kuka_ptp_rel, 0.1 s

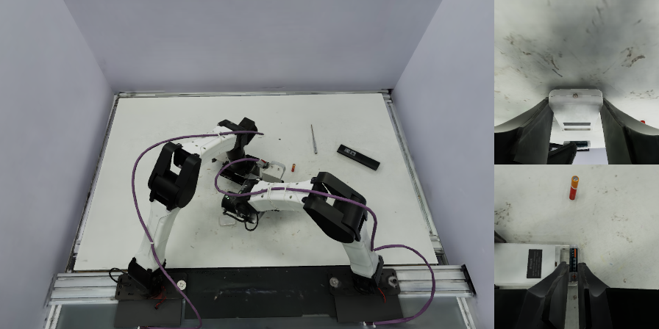R joints 61 118 77 -62 64 95, 277 -75 56, 75 -50 -43, -50 -86 13, 8. L joints -34 132 103 -61 9 -94, 338 9 15, -7 -13 -99, 87 -50 0, 54. Camera -170 19 950, 52 0 -85, -2 -100 -2

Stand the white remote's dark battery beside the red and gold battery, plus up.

R: PTP_REL {A1 -1.29, A2 -2.13, A3 0.02, A4 0.17, A5 -2.59, A6 -1.87}
R: GRIP(2.2)
L: PTP_REL {A1 0.00, A2 -0.03, A3 0.07, A4 -0.10, A5 0.00, A6 0.00}
L: GRIP(35.3)
